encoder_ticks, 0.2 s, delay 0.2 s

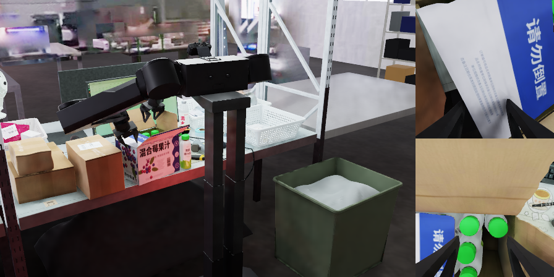R joints -72 3 90 -76 -82 -54 58, 639 67 255, 33 13 -93, 33 -94 -1, 60. L joints 49 -52 -73 107 98 42 -46, 513 209 191, 19 -34 -92, -5 -94 34, 50. Torso joints 17. Base. Camera -1258 722 876, 83 -43 -34, -46 -89 0
1227,2087,3078,1185,1112,1438,2712,60,2602,1456,1220,3266,3162,2527,1521,50,17,0,0,2048

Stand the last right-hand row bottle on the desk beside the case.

1248,2102,3079,1198,1128,1459,2700,62,2590,1460,1212,3264,3162,2525,1522,50,17,0,0,2048
